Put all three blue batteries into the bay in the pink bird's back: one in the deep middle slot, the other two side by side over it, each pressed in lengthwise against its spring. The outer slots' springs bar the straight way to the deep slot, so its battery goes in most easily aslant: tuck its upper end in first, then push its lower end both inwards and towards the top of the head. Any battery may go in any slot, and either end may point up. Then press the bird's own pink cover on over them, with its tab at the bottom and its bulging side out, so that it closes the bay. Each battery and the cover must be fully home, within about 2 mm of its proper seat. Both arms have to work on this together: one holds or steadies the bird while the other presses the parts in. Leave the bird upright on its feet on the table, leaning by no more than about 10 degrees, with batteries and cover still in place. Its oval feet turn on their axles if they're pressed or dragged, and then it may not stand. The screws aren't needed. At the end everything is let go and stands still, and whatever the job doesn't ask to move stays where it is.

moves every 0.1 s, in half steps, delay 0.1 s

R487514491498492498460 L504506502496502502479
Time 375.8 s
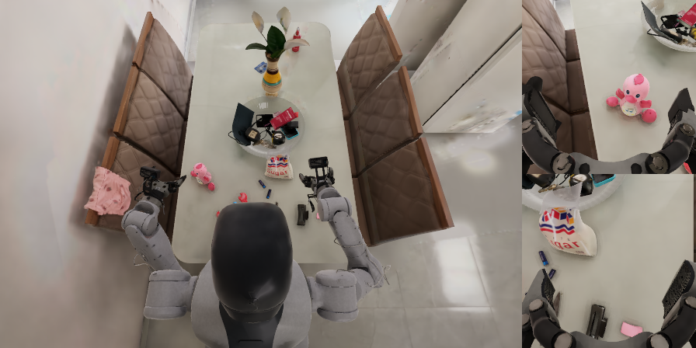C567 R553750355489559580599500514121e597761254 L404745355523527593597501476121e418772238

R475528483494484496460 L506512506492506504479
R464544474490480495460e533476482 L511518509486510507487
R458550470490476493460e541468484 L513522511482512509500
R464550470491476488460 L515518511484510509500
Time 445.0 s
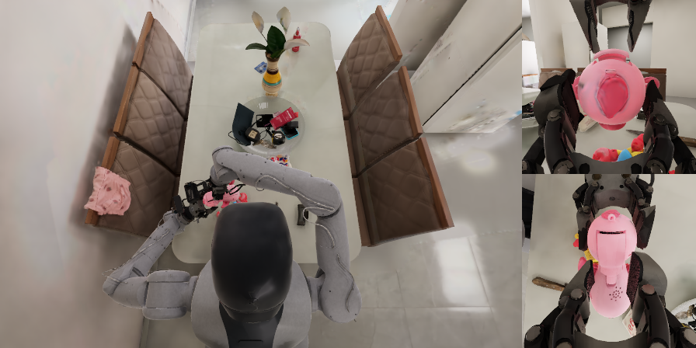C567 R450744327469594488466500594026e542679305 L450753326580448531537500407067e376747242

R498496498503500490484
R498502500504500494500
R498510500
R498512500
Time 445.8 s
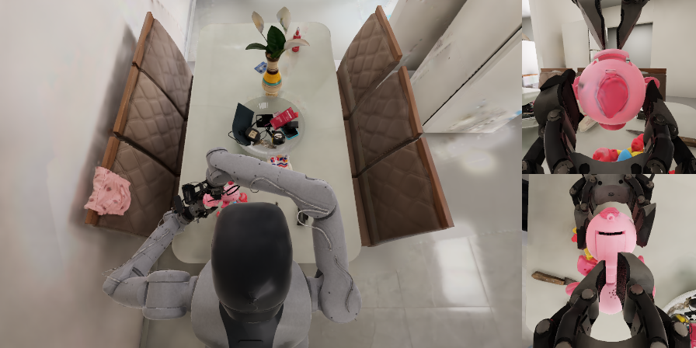C567 R449745327474596491466500594011e539678304 L450753326580448531537500407067e376747242

R500512498
R500512496
R500510498
R500504496
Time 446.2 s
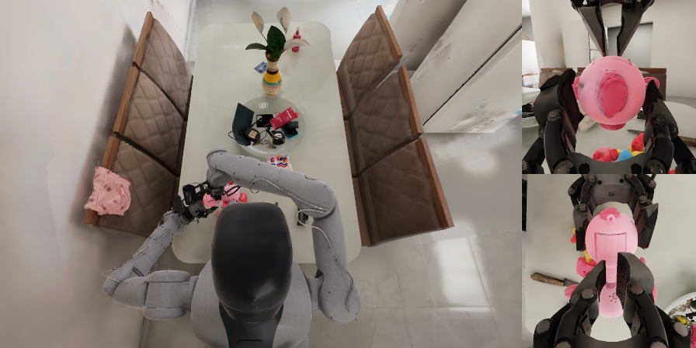C567 R449747327474596491467500594011e539679304 L450753326580448531537500407067e376747242

R500504498
R500504498
R500504498
R500504498
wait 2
R506486500 L496502506494498506490
R510472501 L493506514491498513490
R528454500 L485512525487494521490
R546444503 L482518531483492525490
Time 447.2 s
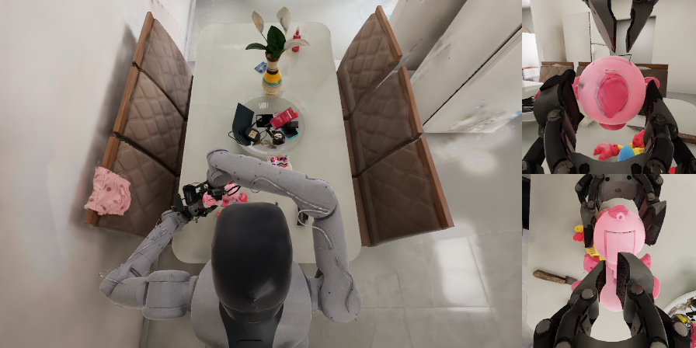C567 R452743326475596490466501594010e542677303 L449755329583457536539497408067e374744241

R544450503 L483514523487494521490
R550460501 L485512521489494519490
R562466496 L485514523487494521490e476458507
R572466496 L483514525485494521490e475454509
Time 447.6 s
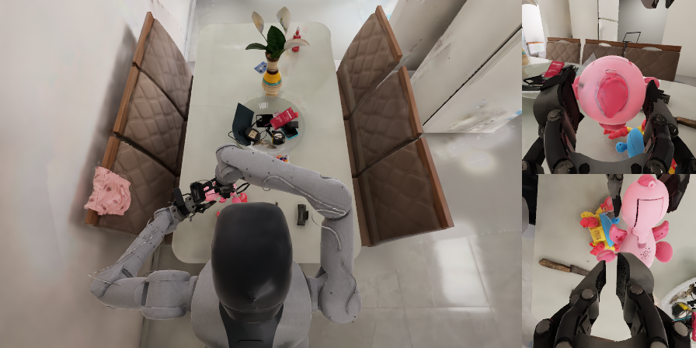C567 R463736325475596490466501594010e551672302 L446757334586472544544494410067e369737241

R548474499 L489510517491498515490
R548476499500500500540e543476481 L487512519489496519490
R560476495500500500540e553474477 L482520529483492525490
R554478501502502500537 L483512525487494521490
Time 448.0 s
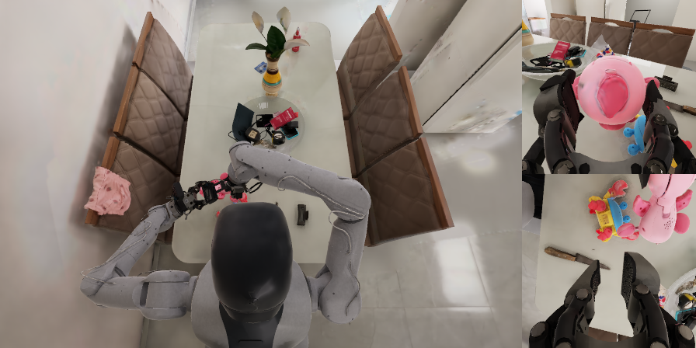C567 R474732324475596490466501594042e561669300 L443760339586489549548491413067e366730242

R542486500500502502518 L482512529485494523490
R540492498500500502507 L478518537480490529490
R540496500 L474516542480490533490
R536496502 L474516540480492533490
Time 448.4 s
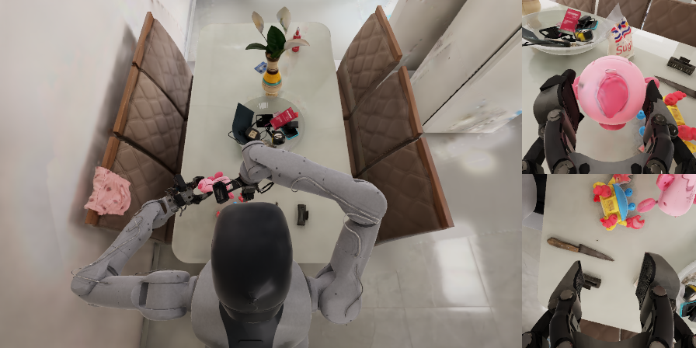C567 R482730323475596490466501594060e569667297 L440764346583513554555489417067e363724244

R534498500e527490484 L472514542480490533490
R534498500e527490482 L474514542480490531490
R536496500 L474514542480490531490
R534496500 L474514544480490531490
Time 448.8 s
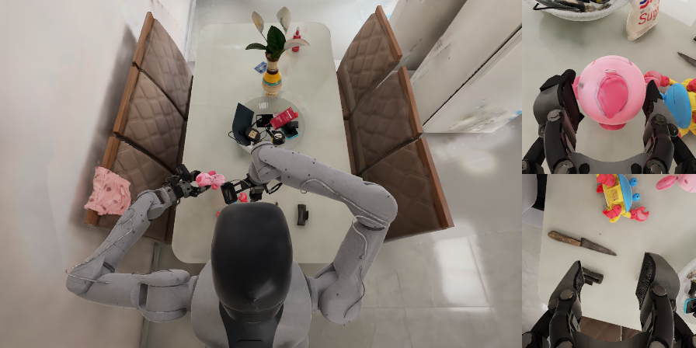C567 R488731323475596490466501594060e575667295 L434769354573541555564490424067e363721248

R534498502 L478512543480490529490
R536498502 L479512545480490529490
R536498500 L478514543480490531490
R534498500 L479512545480490529490
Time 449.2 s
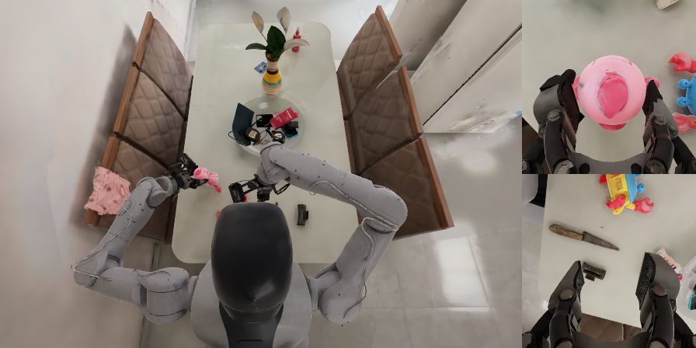C567 R495731322474596490466501594060e581668293 L429773362556565551571494430067e366725256

R534498500 L479512545480492529490
R536498500 L479512545480490529490
R536498500 L484520535485492523490
R536498502 L492530527491496517490
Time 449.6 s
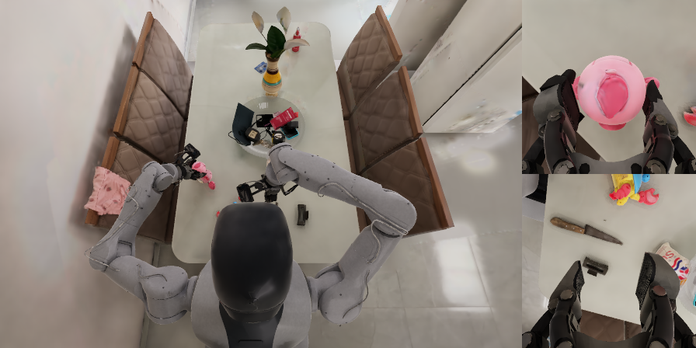C567 R502732322474596490466501594060e586669290 L425776370539581544576499435067e371729267

R534498502 L493540512494496508490
R534498500 L498540504
R534498500 L496532498e510518499
R532498500 L498524496e508516500
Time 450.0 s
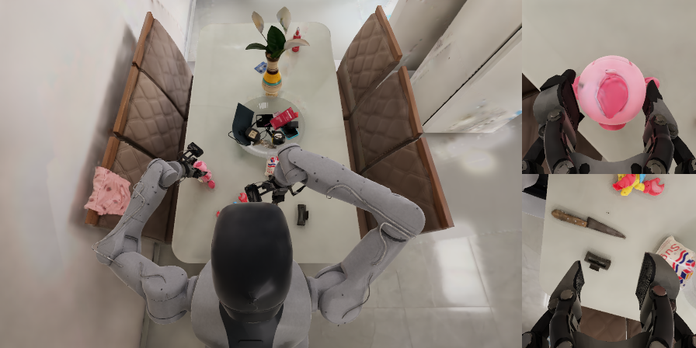C567 R508732322474596490465501594060e591670288 L424783371535583543577501436067e374731270

R524498501 L498512500
R518496501e509492485 L498510500
R510496501e503490490 L496506500498500500533
R504496504 L498504500498500500533
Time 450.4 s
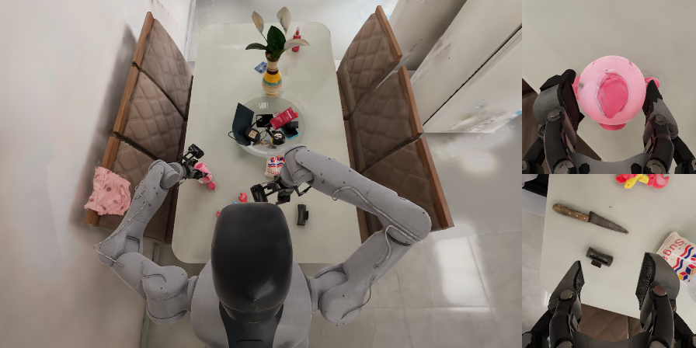C567 R512732321474596490466501594060e594670286 L424785371536583543577500436071e375733270

R500496502 L496504500498500502528
R500496502 L496504498498500502510
R500496502 L496506498
R500496502 L498504500
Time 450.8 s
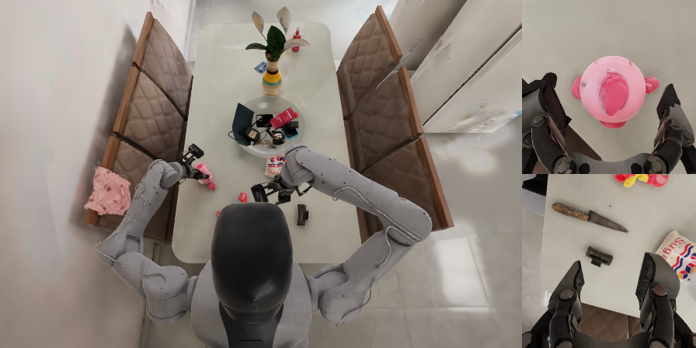C567 R512732322475596490466501594060e594670285 L424785371535583542577500436099e375733270

hold
hold
L496492494
L491482488
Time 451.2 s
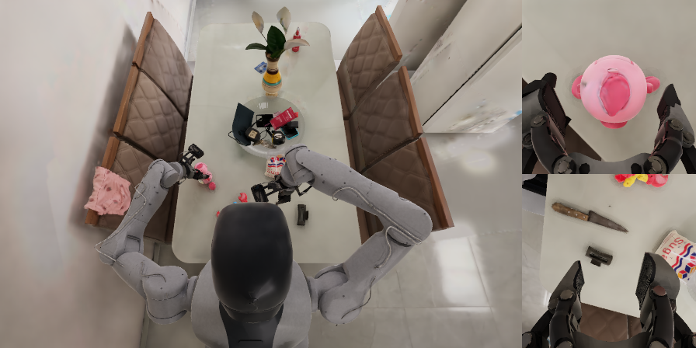C567 R512732322474596490466501594060e594670285 L425785371536584542576500435100e374732270

L479458481
L468442474
L475456483
L479462487
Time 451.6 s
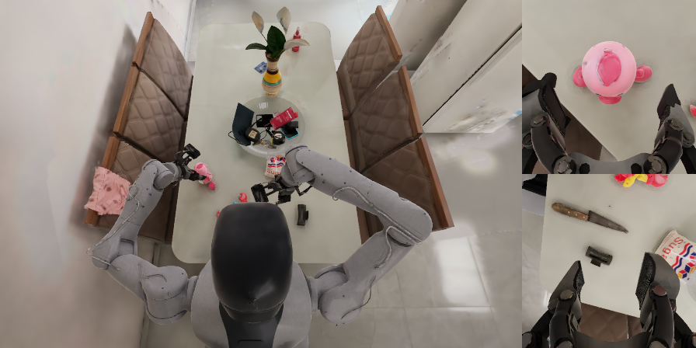C567 R512732322474596490466501594060e594670285 L421776367536583542576500435100e371728267

L483460483
L479456487
L483464491
L486470493
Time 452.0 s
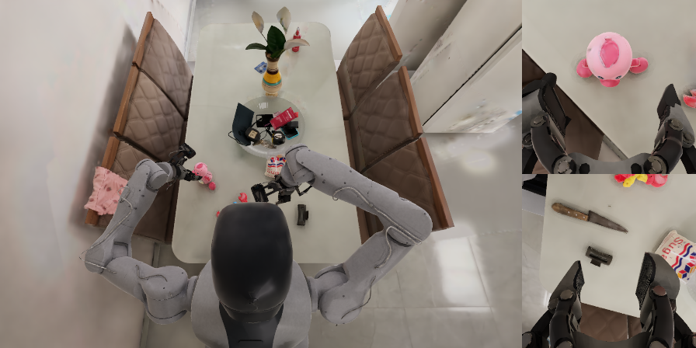C567 R512732322474596490466501594060e594670285 L419769364536584541576499435100e369725265

L490480495
L490484497
Re496490496 L490484495
Re496490496 L490482497
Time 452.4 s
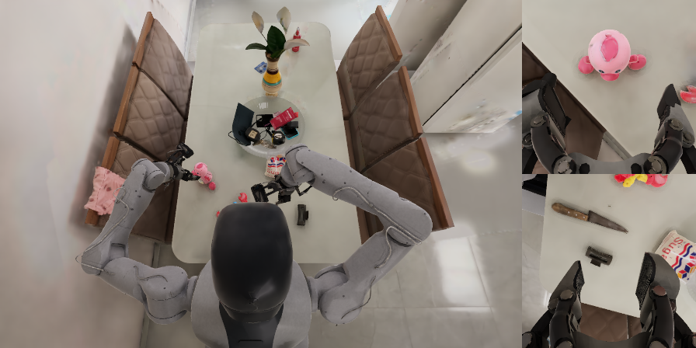C567 R512732322474596490466500594060e594669285 L418766363536584541576499435100e368723263

L490484497
L492484496
L490484497
L492486498
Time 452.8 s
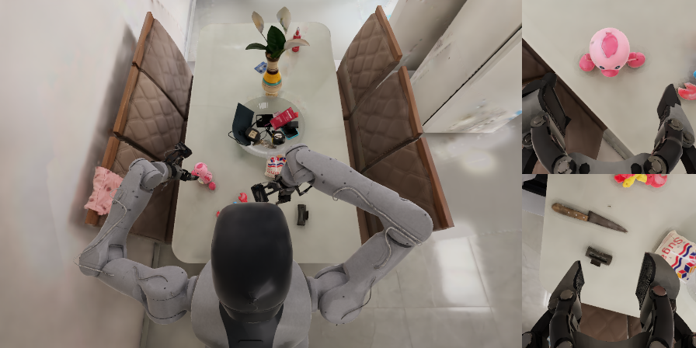C567 R512732322474596490466500594060e594669284 L417764362536584542576499435100e367722263

L492492500
L494496500
L494496500
L494496500
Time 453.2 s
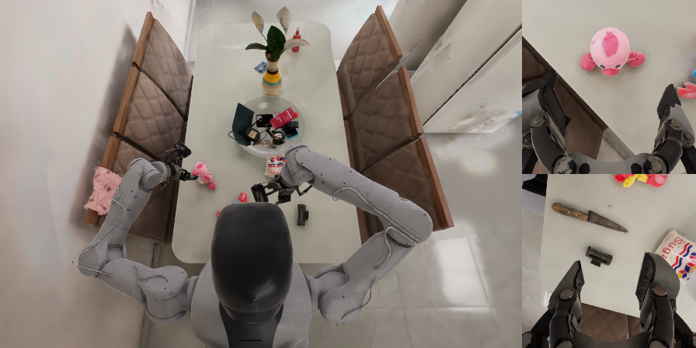C567 R512732322474596490466500594060e594669284 L417763362536584542576500435100e367722263

L496496500
hold
hold
hold
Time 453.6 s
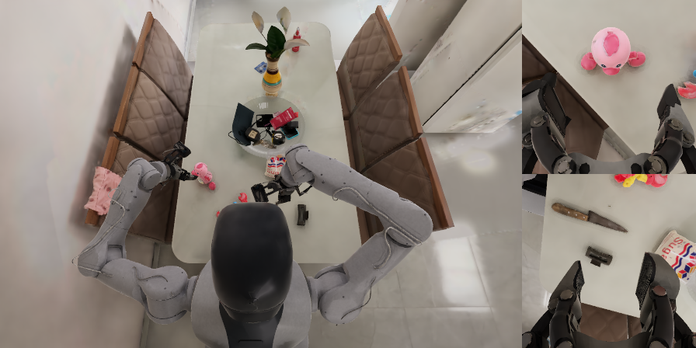C567 R512732322474596490466500594060e594668284 L416763362535584542577500436100e367722262

hold
hold
hold
hold
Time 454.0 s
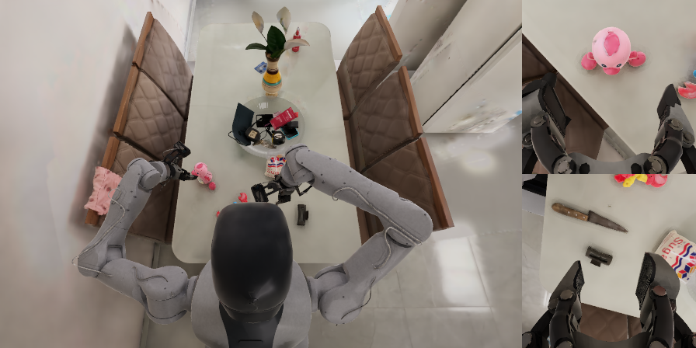C567 R512732322474596490466500594060e594668284 L416762362535584542577500436100e367722262

hold
hold
hold
hold
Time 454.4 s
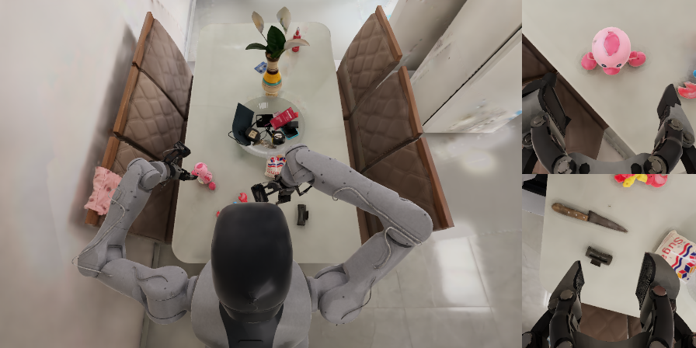C567 R512732322474596490466500594060e594668284 L416762362535584542577500436100e367722262

hold
hold
hold
hold
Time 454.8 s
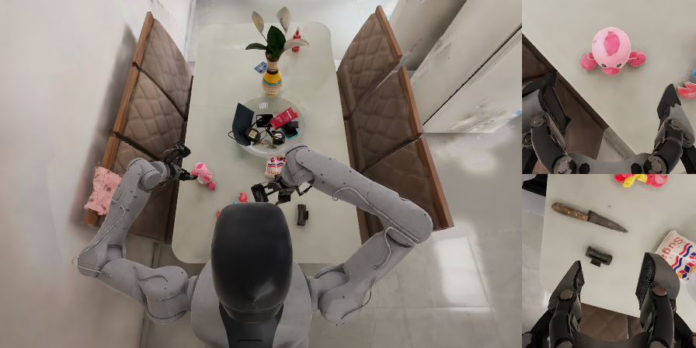C567 R512732322474596490466500594060e594668284 L416762362535584542577500436100e367722262

done
